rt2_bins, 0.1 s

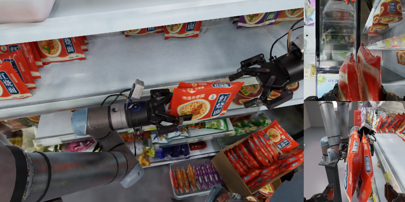R 368 -201 118, -20 83 -52, 97 23 0, 88. L 336 -67 85, 21 -98 1, 98 21 -1, 66. Camera 73 1 511, 54 7 -84, 6 -100 -4

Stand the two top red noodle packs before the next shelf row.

0 126 136 128 129 128 128 0 128 128 130 125 128 128 176
